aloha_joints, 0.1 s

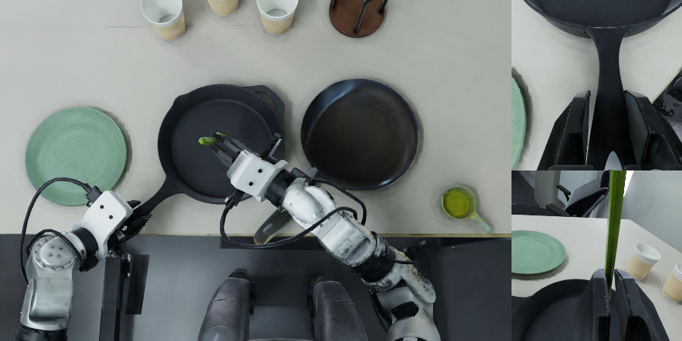R joints -44 -16 31 -15 22 33 8, 335 88 172, 60 80 -10, 78 -56 27, 6. L joints 8 66 18 -18 -33 38 -51, 248 219 65, 50 -52 -70, -72 -69 0, 25. Camera 149 8 865, 20 3 -98, 0 -100 -3
[0.139, 1.156, 0.316, -0.316, -0.573, 0.669, -0.884, 0.30, -0.766, -0.286, 0.543, -0.257, 0.380, 0.574, 0.139, 0.07]

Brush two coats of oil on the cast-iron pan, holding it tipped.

[0.139, 1.156, 0.316, -0.316, -0.573, 0.669, -0.884, 0.00, -0.873, -0.172, 0.597, -0.085, 0.331, 0.514, 0.139, 0.00]
